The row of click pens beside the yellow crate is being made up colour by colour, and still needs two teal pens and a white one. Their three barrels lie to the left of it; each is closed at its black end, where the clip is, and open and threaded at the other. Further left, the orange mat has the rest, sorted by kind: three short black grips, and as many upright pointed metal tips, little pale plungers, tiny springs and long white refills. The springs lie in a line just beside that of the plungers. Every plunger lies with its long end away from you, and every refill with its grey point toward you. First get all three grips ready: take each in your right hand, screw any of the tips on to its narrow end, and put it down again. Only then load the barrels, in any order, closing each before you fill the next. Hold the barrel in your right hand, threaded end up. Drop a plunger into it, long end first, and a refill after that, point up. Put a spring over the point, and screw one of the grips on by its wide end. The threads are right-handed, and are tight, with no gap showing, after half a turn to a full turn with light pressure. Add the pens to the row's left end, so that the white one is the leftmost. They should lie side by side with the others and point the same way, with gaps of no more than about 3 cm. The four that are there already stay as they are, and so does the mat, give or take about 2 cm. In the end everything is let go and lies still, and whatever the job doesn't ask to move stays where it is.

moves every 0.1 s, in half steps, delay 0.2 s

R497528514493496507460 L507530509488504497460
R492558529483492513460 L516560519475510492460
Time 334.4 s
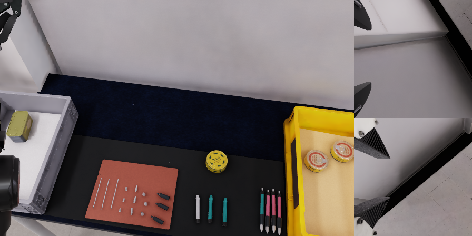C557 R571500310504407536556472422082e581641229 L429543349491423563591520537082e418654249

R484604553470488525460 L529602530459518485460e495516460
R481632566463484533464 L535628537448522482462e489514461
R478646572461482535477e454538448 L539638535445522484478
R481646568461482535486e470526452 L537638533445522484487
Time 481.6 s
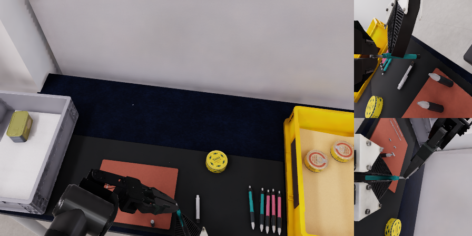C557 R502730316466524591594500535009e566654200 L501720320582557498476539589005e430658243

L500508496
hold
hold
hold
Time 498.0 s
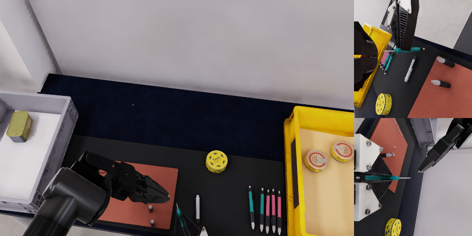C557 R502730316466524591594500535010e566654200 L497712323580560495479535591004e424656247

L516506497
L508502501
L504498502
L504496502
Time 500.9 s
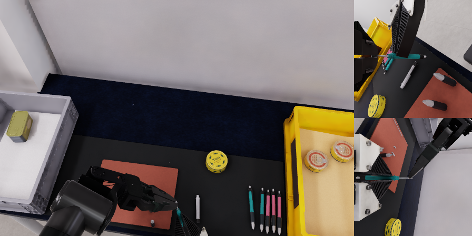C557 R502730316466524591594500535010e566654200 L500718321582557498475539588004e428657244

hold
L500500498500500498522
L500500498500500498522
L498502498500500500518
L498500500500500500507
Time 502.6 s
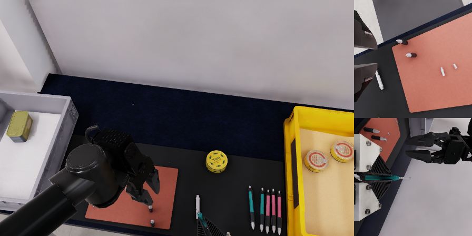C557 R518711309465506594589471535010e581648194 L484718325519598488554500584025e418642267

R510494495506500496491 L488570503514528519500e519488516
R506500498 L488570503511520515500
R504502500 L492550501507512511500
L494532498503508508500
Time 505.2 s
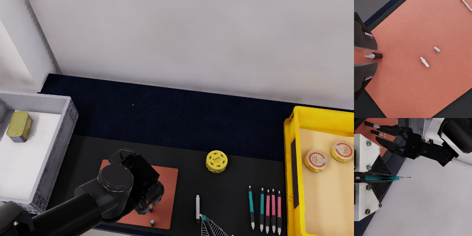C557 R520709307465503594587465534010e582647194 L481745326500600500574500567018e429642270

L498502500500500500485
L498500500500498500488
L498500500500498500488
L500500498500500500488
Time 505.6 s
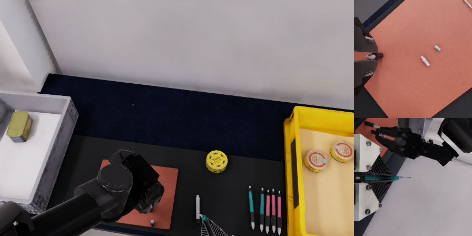C557 R520709307465503594587465534010e582647194 L481745326500600500574500567012e429642270

hold
hold
L500480498
L500460498
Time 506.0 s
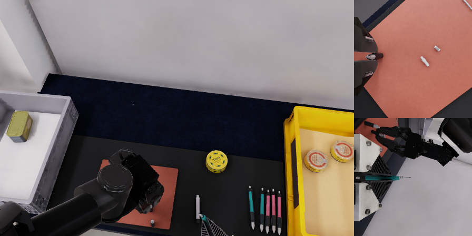C557 R520709307465503594587465534010e582647194 L480744326500600500574500567013e427641269

L506420498497490492490
L509392489495482486490
R484496501 L513374487495474482490
R466492505 L518366478494470480490
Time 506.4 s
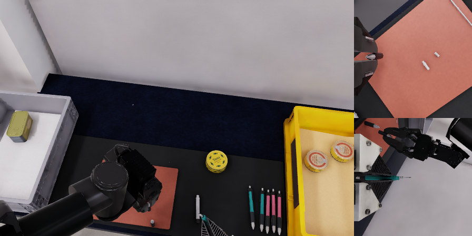C557 R519709308465503594588465534010e582648194 L480728324504600497567500574013e418641268

R440480507 L518360474492464477490
R426474504 L518358472492460473490
R424466504500498500491 L516360473492460473490e453482494
R430464504 L516362471492462475490e453464512
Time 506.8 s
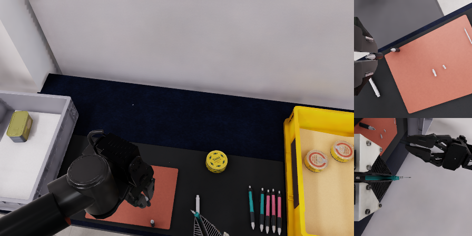C557 R511706310465503594587465533010e581648193 L482705319519598493547497588013e409639266

R446460502 L520376476494466480490
R458460499 L526392480495470482490
R474472496 L533432483497480486490
R486482495 L534462493499488492490
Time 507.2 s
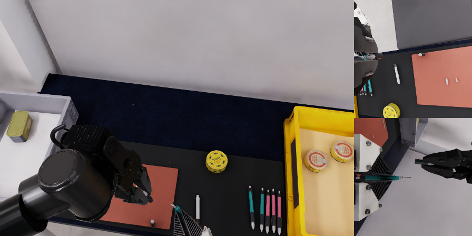C557 R501699311465503594587465533010e579649192 L485681313535593493522499598013e403636266

R494496495 L531488491500496496490e508484519
R498502494 L524498496e500478520
R500506496 L508498503
R500504496 L502498504
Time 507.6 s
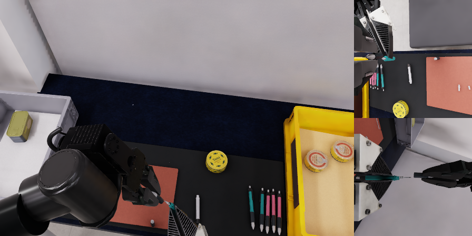C557 R499696311465502594588465533010e580648192 L491677311539592495517499599013e404634269

R500504496
R500504496
R498504496
R498502496
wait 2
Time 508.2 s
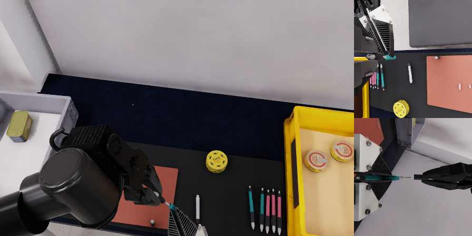C557 R499697310465503594587465534010e580648192 L491677311539592495517498599013e404632270

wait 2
L502502498
L504506498
L508514495
L512522495e500500502
L513524493e500500502
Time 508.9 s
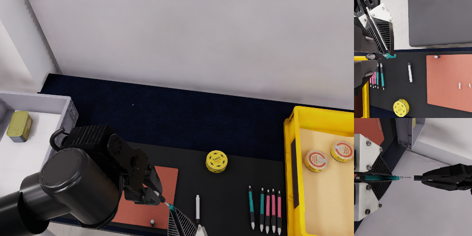C557 R499697310465503594587465534010e580648191 L492679311539592495517498599013e404632270

L508520497
L506514500
L506512496
L504508496
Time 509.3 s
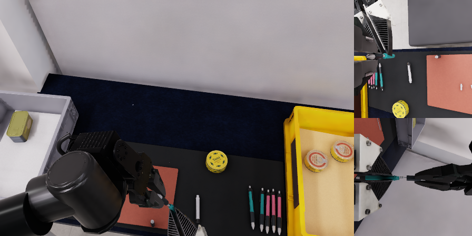C557 R499697310465503594587465534010e580648191 L493682311538592496517498599013e404633270

L504504496
L504502498
L504500498
hold
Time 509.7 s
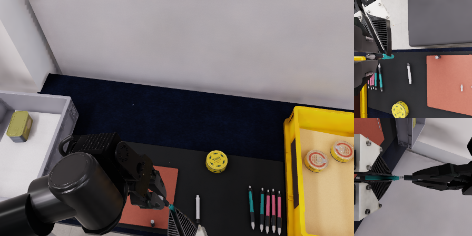C557 R499697310465503594587465534010e580648191 L494683311539592495517498599013e405633270

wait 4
L500506498
L502510498
L504510500
L504508500
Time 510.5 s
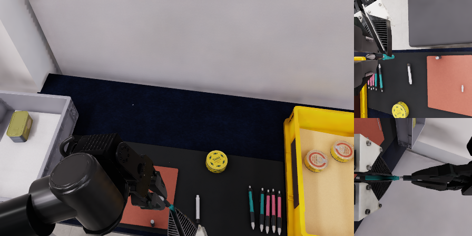C557 R499697310465503594587465534010e580648191 L494684311539592495517498599012e405634270

L502508500
L502508500
L502508502
L504506502
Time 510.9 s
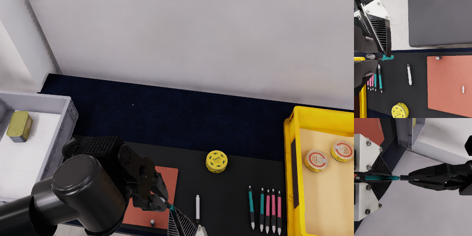C557 R499697310465503594587465534010e580648191 L494685310539592495517498599012e406634269

L504506500
L502508500
L500500500
R498496500 L500500500
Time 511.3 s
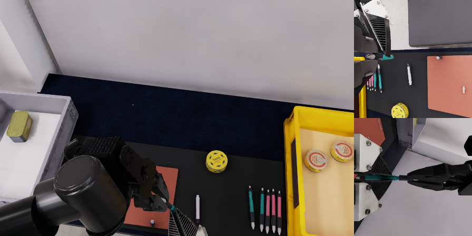C557 R499698310465503594587464534010e580648191 L495686311539592495517498599012e406635269

R498496502
R498496502
R498496500 L498496500
R498496500 L496492500
L496490502
L496490504
L496492504
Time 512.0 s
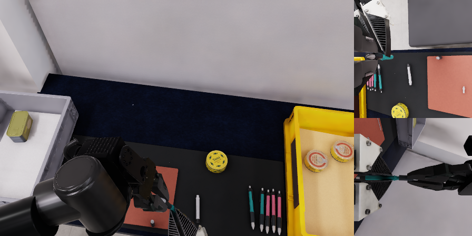C557 R499697310465503594587465534010e580648191 L495685310539592495517498599012e406634269

R502504502 L496494502
R502504502 L496494502
R502504502 L498496502
R502504500 L498496502
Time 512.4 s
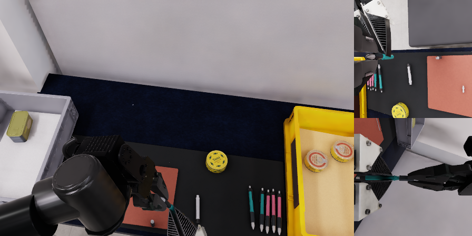C557 R498696310465503593587465534010e580648191 L494684311538592495517498599012e406634270

R502504500
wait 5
L500502502
L500504504
L500506504
L502508502
L504508500
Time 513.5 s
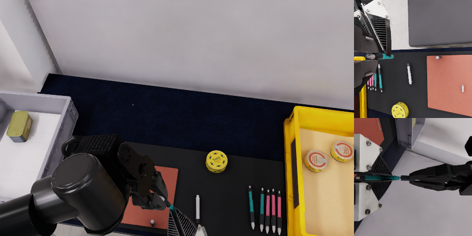C557 R499697310465503594587465534010e580648192 L494684311538592495517498599012e405634270

L506510498
L506510498
L504510498
L504510498
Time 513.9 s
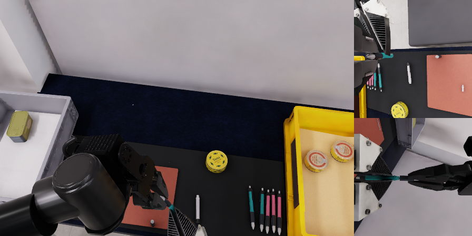C557 R499697310465503594587465534010e580648192 L494685311539592495517498599012e406634270

L506510498
L506510498
L504510498
L502508498
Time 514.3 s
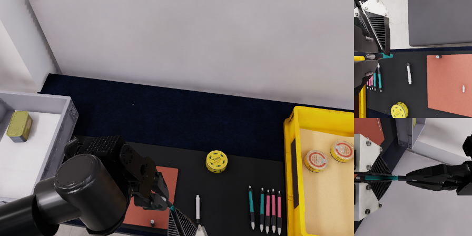C557 R499697310465503594587465534010e580648192 L495686311539592495517498599012e406635269

L502506498
L502506500
L502504500
L502504500
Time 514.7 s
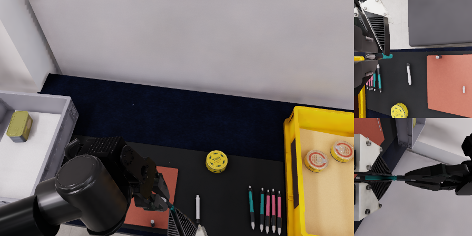C557 R499697310465503594587465534010e580648192 L495687311539592495517498599012e406635269

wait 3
L500500500506516500490
L500500500514534499490
R496496500 L498500498522552498490
R498496500 L498500498526564496490
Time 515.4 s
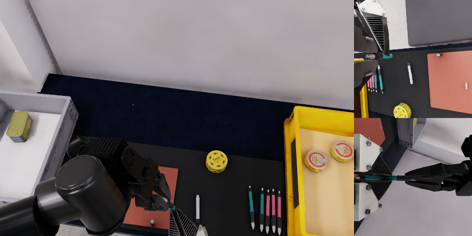C557 R499697310465503594587465534010e580648191 L496687311539592495533491594012e403633269

R498496500 L496500498528568496490
L496500500528568498490
L496500500528566498490
L498500500528566498490
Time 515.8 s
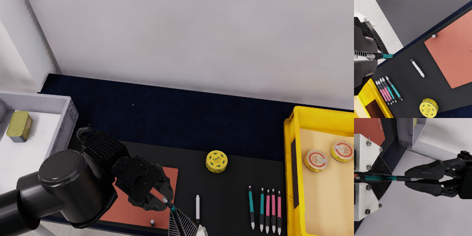C557 R499697310465503594587465534010e580648191 L496687311539592495568475568012e398629269

L498500502528568498490
L498500502528568498490
L496500502528566498490
L498498502528568498490
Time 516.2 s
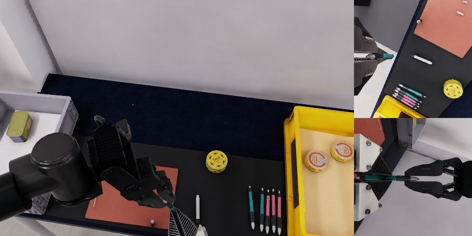C557 R499697310465503594587465534010e580648191 L495687311539592495590463521012e397624273

L498498502528568498490
L498498504528566498490e530486526
L498498504528566496490e532488523
L500496504528566496490
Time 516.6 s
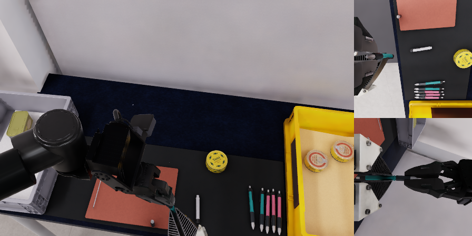C557 R499697310465503594587465534010e580648191 L495687311539592495584463461012e403619278

L498494504530566498490
L500492504530568498490
L500492504530568498490
L500490504530566496490e487458513
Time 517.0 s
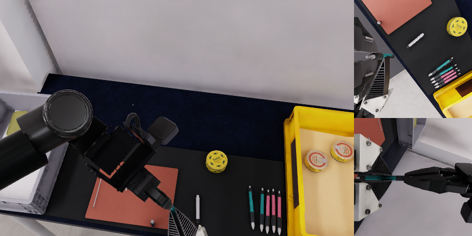C557 R499697310465503593587465534010e580648191 L495688311539592495558471424012e406616282

L500490504532568495490e469436513
L498494500534574497490
R498504496 L498496498534574499490
R498504496 L496496498532570497490
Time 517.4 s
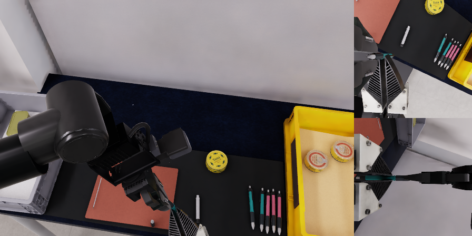C557 R499696311465503594587465534010e580648192 L495687311539592495508491401012e403608283

R498506496 L496496498530570498490
R498506498 L498498498530570498490
R500506498 L500500500530568496490
R500506498 L502502500530568496490
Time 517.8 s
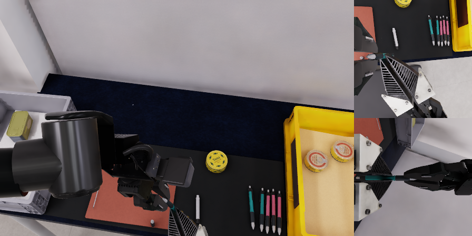C557 R499696311465502594587465534010e580648192 L495687311539592495459513410012e399600283

R500506500 L502500500530568496490
L502498500528566496490e490498495
L502500500528566496490e496502498
L506502500528566494490
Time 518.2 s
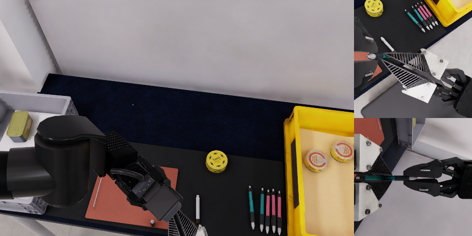C557 R499697310465503594587465534010e580648192 L495688311538592496425528440012e397597283

L504500500528568494490
L506500500528568496490
R500496502 L504498502528566496490
R500494502 L504496502526568496490
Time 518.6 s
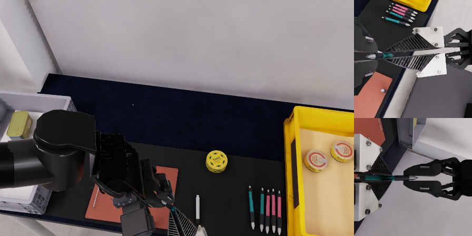C557 R499698310465504594587464534010e580648192 L495689311539592496408539496012e399595284

R500494500 L504496500526568496490
R500494500 L504494500528566496490e523492512
R500494500 L502494500528566496490e519494508
R500496500 L504494500526566496490
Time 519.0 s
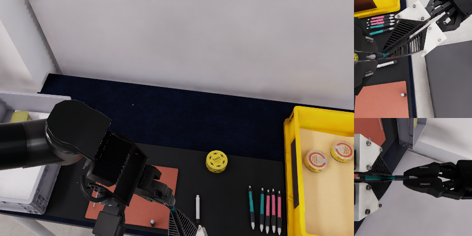C557 R499698310465504594587465534010e580648191 L495688311539592496417537542012e404593287

L502494500528566496490
L502492500528568496490
L500492498528568498490
L500500500500500500490
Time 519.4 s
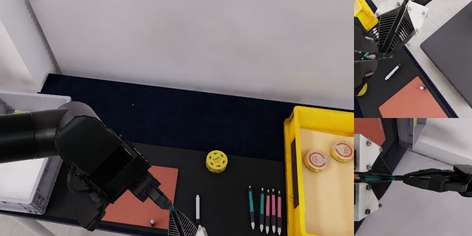C557 R499697310465503594587465534010e580648191 L496688311539592495455524586012e406591288

L500500500500500500490
L500500502506516498490
L500496498504510500490
hold
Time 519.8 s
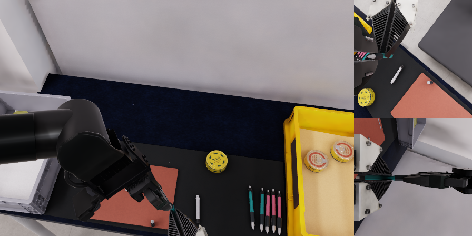C557 R499697310465503594587465534009e580648191 L496688311540592495460522589012e407590288

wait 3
L500498500500500500514
L500496500500500500514
L498496500500500500512
R510514503 L500496500500500500506
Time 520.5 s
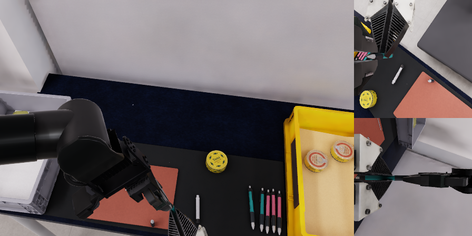C557 R498695310464502593587465534009e580648192 L496688311539592495460522589020e407590288

R516530503 L498494500496488500500
R522542500 L498492500490476501500
R537552505499488484492 L489498511488452497500
R547554512497476468492 L483506515486432495500
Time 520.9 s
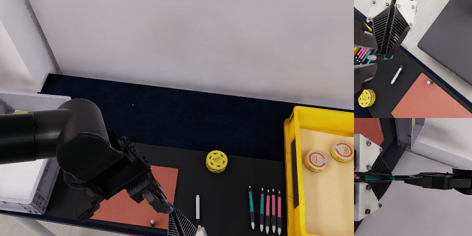C557 R500700310464502593587465534009e581647193 L496687311539592495453525585025e404591287

R572546524498464450492 L473522518487416489500
R583538529497454440492 L473528518493410485500
R594522541500446430492 L463542515494402476500
R600516548500440422492 L469546515495398466500
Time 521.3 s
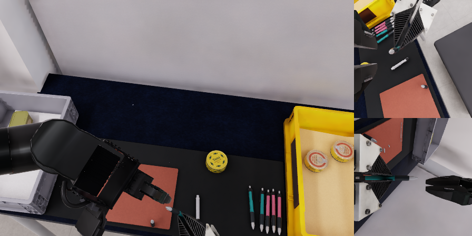C557 R508711311441523577555442560009e594639201 L490690319545588518414537535025e392601278

R603510554501438420492 L465552509495402460500e447588418
R572494548504466452492 L478534500496440472500e474560446
R566494549504466454492 L476536500494440470500
R567528529497446434492 L474534528492416456500
